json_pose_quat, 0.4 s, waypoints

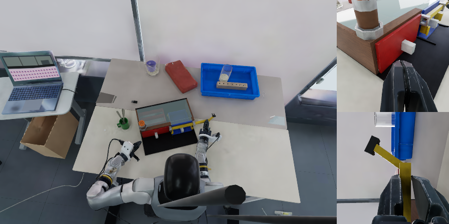R 409 -154 62, 98 -18 -7, -8 -2 -100, 12. L 248 203 90, 80 -55 -25, -57 -82 -1, 0. Camera -101 41 1093, 48 2 -88, 7 -100 1
{"right": {"position": [0.409, -0.154, 0.062], "rotation": [0.425, -0.477, 0.556, -0.531], "gripper": 0.012}, "left": {"position": [0.248, 0.203, 0.090], "rotation": [0.179, 0.755, -0.237, 0.584], "gripper": 0.000}}

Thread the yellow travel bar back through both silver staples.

{"right": {"position": [0.405, -0.145, 0.062], "rotation": [0.424, -0.477, 0.557, -0.532], "gripper": 0.007}, "left": {"rotation": [0.179, 0.756, -0.237, 0.584]}}
